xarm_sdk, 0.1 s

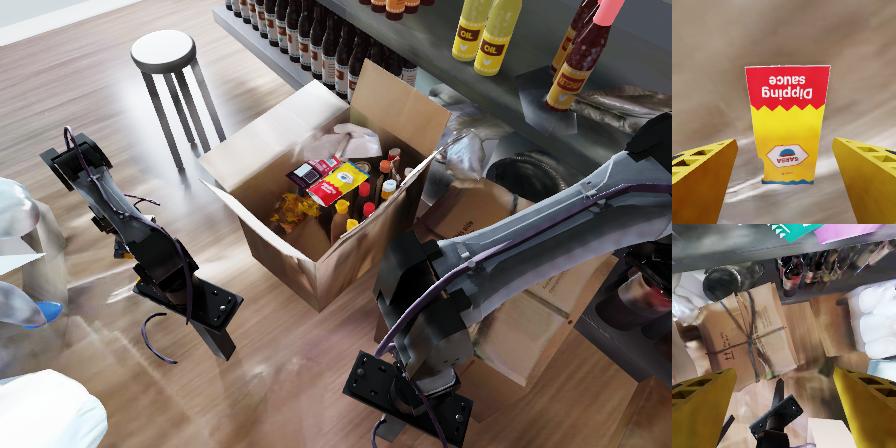R 202 -421 652, 40 -28 -87, -58 -81 0, 93. L 144 594 34, 11 6 -99, 48 -88 0, 93. Camera -202 -189 1094, 53 24 -82, 42 -91 0
right.set_servo_cartesian([201.6, -420.7, 651.8, -179.8, -29.0, -35.8])
right.set_gripper_position(850)
left.set_servo_cartesian([144.0, 593.9, 34.3, 180.0, -7.4, 28.6])
left.set_gripper_position(847)

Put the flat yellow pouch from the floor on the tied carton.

right.set_servo_cartesian([201.7, -420.7, 651.9, -179.8, -28.9, -35.7])
left.set_servo_cartesian([142.6, 589.3, 29.9, 179.6, -6.9, 28.6])
left.set_gripper_position(850)
